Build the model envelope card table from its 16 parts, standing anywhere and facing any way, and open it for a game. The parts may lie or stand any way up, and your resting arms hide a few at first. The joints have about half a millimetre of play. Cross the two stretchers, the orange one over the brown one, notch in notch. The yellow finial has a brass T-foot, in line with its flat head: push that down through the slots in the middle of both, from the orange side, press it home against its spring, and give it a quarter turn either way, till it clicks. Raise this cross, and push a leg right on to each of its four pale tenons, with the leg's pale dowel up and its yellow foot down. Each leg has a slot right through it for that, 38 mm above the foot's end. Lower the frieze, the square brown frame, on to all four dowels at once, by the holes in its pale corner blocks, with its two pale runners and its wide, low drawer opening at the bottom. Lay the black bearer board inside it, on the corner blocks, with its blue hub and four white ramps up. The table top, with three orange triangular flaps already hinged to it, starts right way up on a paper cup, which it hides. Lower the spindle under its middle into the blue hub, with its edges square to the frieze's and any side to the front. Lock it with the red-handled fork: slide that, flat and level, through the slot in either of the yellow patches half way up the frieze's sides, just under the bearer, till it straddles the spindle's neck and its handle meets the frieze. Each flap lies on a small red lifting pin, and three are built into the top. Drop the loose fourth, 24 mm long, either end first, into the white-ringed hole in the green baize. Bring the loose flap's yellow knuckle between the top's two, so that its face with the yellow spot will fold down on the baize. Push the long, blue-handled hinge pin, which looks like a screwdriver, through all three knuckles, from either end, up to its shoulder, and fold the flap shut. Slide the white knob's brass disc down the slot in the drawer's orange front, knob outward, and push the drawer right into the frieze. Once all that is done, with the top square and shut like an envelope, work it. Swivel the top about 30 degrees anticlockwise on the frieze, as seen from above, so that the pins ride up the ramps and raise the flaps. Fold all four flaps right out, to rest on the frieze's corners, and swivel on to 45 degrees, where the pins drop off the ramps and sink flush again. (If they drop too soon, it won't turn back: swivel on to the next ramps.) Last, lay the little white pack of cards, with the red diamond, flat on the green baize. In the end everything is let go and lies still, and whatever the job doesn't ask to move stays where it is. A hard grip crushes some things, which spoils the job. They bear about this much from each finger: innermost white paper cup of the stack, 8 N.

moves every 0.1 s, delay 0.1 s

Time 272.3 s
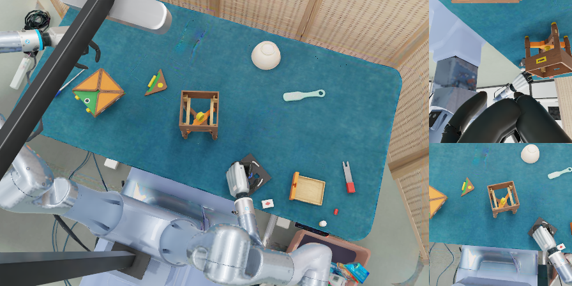C573 R531792314540586531439500579063e558715235 L405738387551565444574500567030e366664333

hold
R500508500500501500473
R500513499500501500473
R500513499501500500487
R500508499
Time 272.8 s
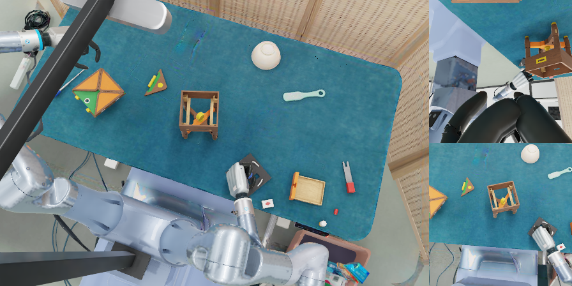C573 R531796314540586531439499579038e557717236 L405738387551565444574500567030e366664333

R500507499
R499507500
R499508500
R499506500
